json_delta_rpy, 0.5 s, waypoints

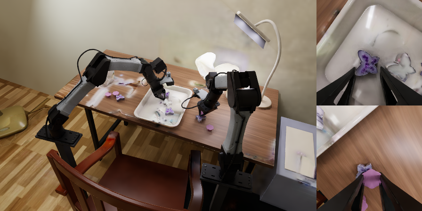R 320 -254 37, 17 21 -96, 77 -64 -1, 32. L 425 -6 18, 22 -39 -89, -86 -51 0, 55. Camera -608 -261 872, 72 20 -66, 27 -96 2

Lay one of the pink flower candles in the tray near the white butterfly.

{"right": {"position": {"x": 13.0, "y": 6.5, "z": 43.0}, "rotation": {"roll": 1.6, "pitch": -4.0, "yaw": 0.3}, "grip": 0.22}, "left": {"position": {"x": 8.1, "y": -8.2, "z": 61.1}, "rotation": {"roll": -3.0, "pitch": -3.4, "yaw": 0.1}, "grip": 0.57}}
